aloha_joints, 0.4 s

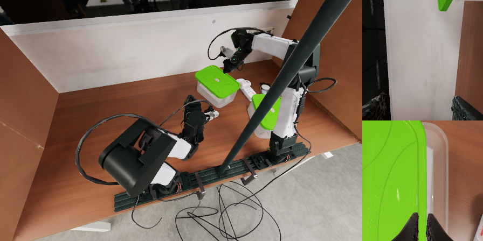R joints 2 115 103 -51 -5 -17, 493 -216 165, 44 10 -89, 34 -94 6, 8. L joints -53 71 10 60 -43 90, 271 72 200, 98 -19 -2, -2 0 -100, 56. Camera -168 234 667, 59 -16 -79, -26 -96 0
[-0.933, 1.234, 0.180, 1.043, -0.743, 1.574, 0.62, 0.033, 2.008, 1.797, -0.898, -0.081, -0.305, 0.09]

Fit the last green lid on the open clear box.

[-0.933, 1.234, 0.180, 1.043, -0.743, 1.574, 0.62, 0.019, 1.996, 1.721, -0.789, -0.031, -0.329, 0.00]
